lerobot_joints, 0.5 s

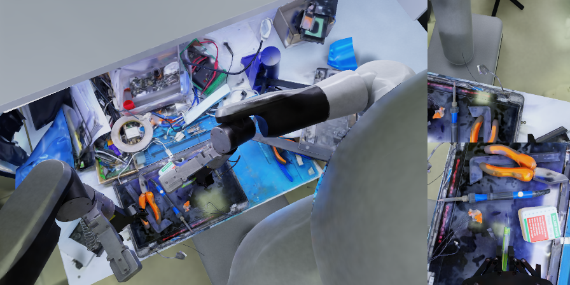R joints 58 18 -87 -103 30 59 29, 261 121 44, -5 46 -89, 99 17 3, 9. L joints -110 79 131 -118 3 -39 -77, 209 313 98, -31 -7 -95, -24 97 1, 67. Camera 129 123 819, 26 -12 -96, -43 -90 0
{"right_j1.pos": 58.4, "right_j2.pos": 17.9, "right_j3.pos": -86.6, "right_j4.pos": -102.8, "right_j5.pos": 30.2, "right_j6.pos": 58.7, "right_j7.pos": 29.4, "right_grip.pos": 12, "left_j1.pos": -110.2, "left_j2.pos": 79.4, "left_j3.pos": 131.2, "left_j4.pos": -118.3, "left_j5.pos": 3.0, "left_j6.pos": -39.0, "left_j7.pos": -77.2, "left_grip.pos": 97}

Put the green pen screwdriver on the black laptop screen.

{"right_j1.pos": 58.8, "right_j2.pos": 17.5, "right_j3.pos": -90.3, "right_j4.pos": -100.7, "right_j5.pos": 33.2, "right_j6.pos": 55.5, "right_j7.pos": 25.6, "right_grip.pos": 0, "left_j1.pos": -110.2, "left_j2.pos": 79.4, "left_j3.pos": 131.2, "left_j4.pos": -118.3, "left_j5.pos": 3.0, "left_j6.pos": -39.0, "left_j7.pos": -77.2, "left_grip.pos": 98}
